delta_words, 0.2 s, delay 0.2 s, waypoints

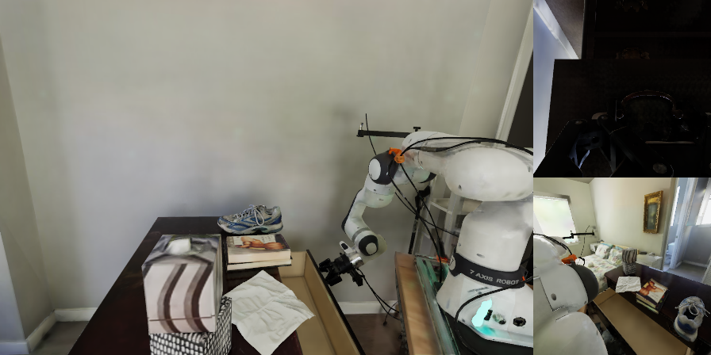R 264 745 1014, -84 54 -10, 11 0 -99, 71. Camera 507, 1 26 96, 100 -5 0

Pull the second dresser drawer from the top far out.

R right 10 up 1 ccw 1 tipright 1 close 40
